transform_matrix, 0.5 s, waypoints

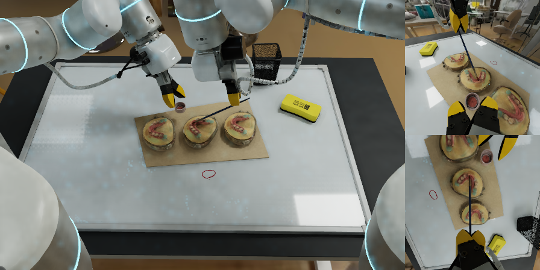R 749 -79 140, -3 -20 -98, 99 -15 0, 3. L 814 70 74, -42 -49 -76, -76 65 0, 30. Camera 62 29 838, 64 -2 -77, -3 -100 0
right matrix: 0.151 0.988 -0.033 0.749 0.967 -0.154 -0.202 -0.079 -0.205 -0.002 -0.979 0.140; gripper: 0.003
left matrix: -0.495 -0.760 -0.420 0.814 -0.581 0.649 -0.491 0.070 0.646 0.001 -0.763 0.074; gripper: 0.030

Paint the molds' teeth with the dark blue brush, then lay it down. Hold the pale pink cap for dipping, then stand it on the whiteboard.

right matrix: 0.206 0.978 -0.045 0.755 0.957 -0.211 -0.202 -0.100 -0.206 -0.002 -0.978 0.138; gripper: 0.000
left matrix: -0.495 -0.760 -0.421 0.814 -0.580 0.650 -0.492 0.070 0.647 0.000 -0.762 0.074; gripper: 0.000
